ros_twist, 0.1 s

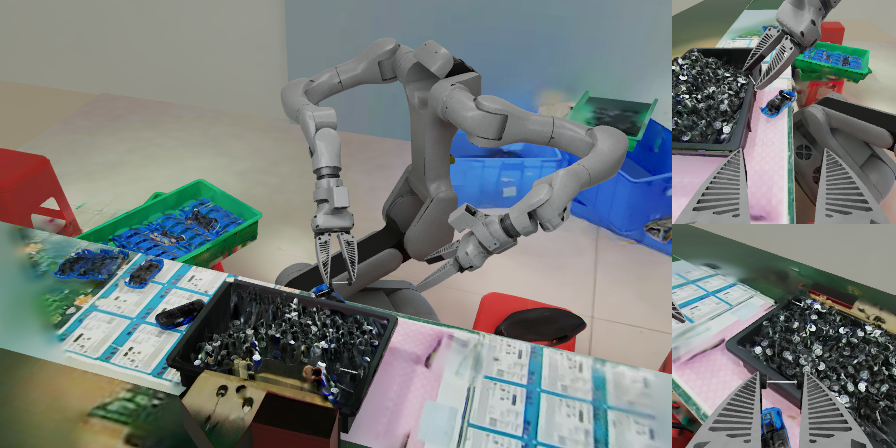R 399 353 155, 15 74 -66, 99 -9 12, 54. L 205 421 163, 56 -43 -71, -61 -79 -1, 100. Camera 837 1549 1178, -28 -78 -56, -94 34 0

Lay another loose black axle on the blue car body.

right_twist: {linear: {x: -0.011, y: -0.135, z: -0.137}, angular: {x: -0.21, y: 0.27, z: 0.71}}
right_gripper: {position: 0.044}
left_twist: {linear: {x: 0.000, y: 0.000, z: 0.000}, angular: {x: 0.00, y: 0.00, z: 0.00}}
left_gripper: {position: 0.101}
